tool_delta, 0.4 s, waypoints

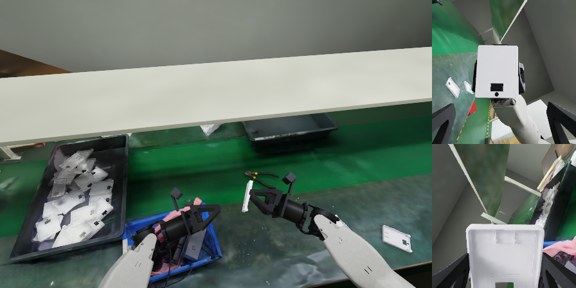R 105 552 348, -92 -16 36, 0 91 42, 67. L -1 564 305, 91 -17 37, 0 -91 -42, 89. Base. Camera 808, 0 70 71, 100 0 0

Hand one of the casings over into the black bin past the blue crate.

R499499511499500500459 L499501507499500500500
